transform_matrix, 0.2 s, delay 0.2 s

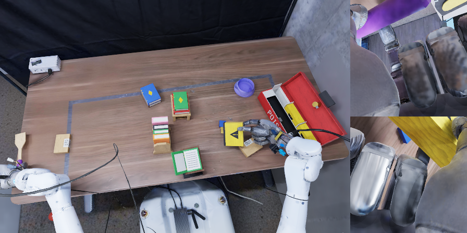R 455 -261 120, 24 89 -40, -46 46 76, 28, tips -51 -147 238, -49 -185 239, -25 -147 137, -3 -149 134, 15 -155 126. L 477 682 41, 27 5 -96, -16 99 0, 15, tips -67 155 224, -70 181 226, -35 153 129, -16 156 127, 5 164 120. Camera 117 77 1038, 43 -8 -90, -18 -98 0
right matrix: -0.855 -0.461 0.237 0.455 -0.005 0.465 0.886 -0.261 -0.518 0.756 -0.400 0.120; gripper: 0.028; thumb: -0.051 -0.147 0.238; index: -0.049 -0.185 0.239; middle: -0.025 -0.147 0.137; ring: -0.003 -0.149 0.134; little: 0.015 -0.155 0.126
left matrix: -0.948 -0.164 0.271 0.477 -0.157 0.986 0.049 0.682 -0.276 0.004 -0.961 0.041; gripper: 0.015; thumb: -0.067 0.155 0.224; index: -0.070 0.181 0.226; middle: -0.035 0.153 0.129; ring: -0.016 0.156 0.127; little: 0.005 0.164 0.120

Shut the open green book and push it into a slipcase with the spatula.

right matrix: -0.914 -0.404 0.039 0.418 -0.054 0.215 0.975 -0.220 -0.403 0.889 -0.218 0.112; gripper: 0.000
left matrix: -0.948 -0.165 0.272 0.477 -0.157 0.986 0.050 0.682 -0.276 0.004 -0.961 0.041; gripper: 0.000; index: -0.069 0.180 0.226
